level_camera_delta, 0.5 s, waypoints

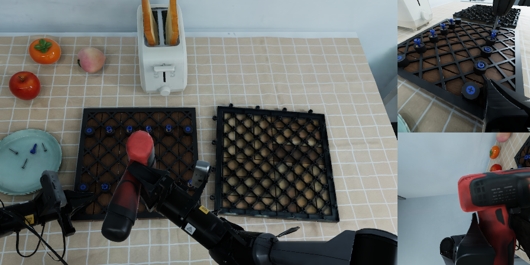R -78 632 243, -81 -2 58, -7 100 -7, 50. L -211 835 259, 77 48 42, 47 1 -88, 2. Camera 863, 6 88 47, 100 -7 0

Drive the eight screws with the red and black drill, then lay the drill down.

R503518498499499498457 L496512498497499504499
